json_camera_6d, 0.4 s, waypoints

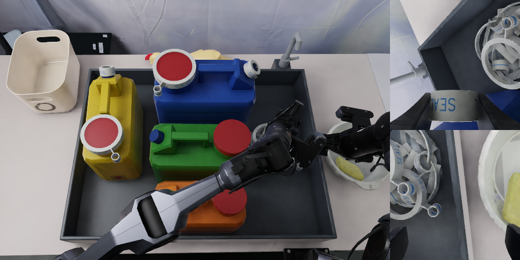R 371 61 812, -14 28 95, 98 17 9, 90. L 222 -12 763, 35 -26 90, -42 82 40, 39. Camera 920, 1 -42 -91
{"right": {"position": [0.371, 0.061, 0.812], "rotation": [0.136, -0.945, 0.298, 0.981, 0.171, 0.095], "gripper": 0.090}, "left": {"position": [0.222, -0.012, 0.763], "rotation": [0.838, 0.517, -0.175, -0.421, 0.815, 0.398], "gripper": 0.039}}

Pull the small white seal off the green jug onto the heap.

{"right": {"position": [0.430, 0.071, 0.839], "rotation": [0.346, -0.871, 0.348, 0.937, 0.342, -0.075], "gripper": 0.090}, "left": {"position": [0.239, -0.001, 0.831], "rotation": [0.829, 0.549, -0.104, -0.466, 0.782, 0.414], "gripper": 0.000}}
